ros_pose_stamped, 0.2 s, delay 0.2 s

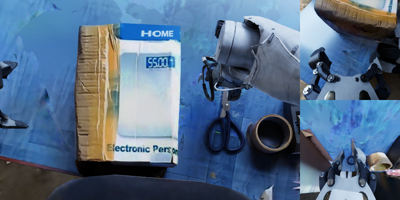R 459 -165 46, 0 0 -100, -14 -99 0, 28. L 390 272 130, 27 -78 -56, -95 -32 0, 120. Camera 171 -11 965, 26 2 -97, 6 -100 0
right_pose: {position: {x: 0.4595, y: -0.1651, z: 0.0464}, orientation: {x: -0.998, y: 0.069, z: -0.002, w: 0.002}}
right_gripper: {position: 0.0285}
left_pose: {position: {x: 0.3898, y: 0.2720, z: 0.1295}, orientation: {x: 0.719, y: -0.515, z: 0.380, w: 0.271}}
left_gripper: {position: 0.1196}

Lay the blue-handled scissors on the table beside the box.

right_pose: {position: {x: 0.4375, y: -0.1713, z: 0.0436}, orientation: {x: -0.999, y: 0.048, z: 0.000, w: 0.002}}
right_gripper: {position: 0.0514}
left_pose: {position: {x: 0.3897, y: 0.2717, z: 0.1294}, orientation: {x: 0.719, y: -0.515, z: 0.380, w: 0.271}}
left_gripper: {position: 0.1202}
